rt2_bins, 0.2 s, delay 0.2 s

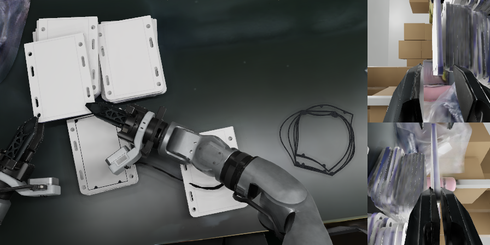R 317 152 102, 45 89 -2, 1 2 100, 5. L 292 247 104, 85 -52 -1, -2 0 -100, 30. Camera 159 5 869, 16 -1 -99, -6 -100 0

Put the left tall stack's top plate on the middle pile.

0 124 124 131 127 128 130 255 112 137 128 128 128 128 158
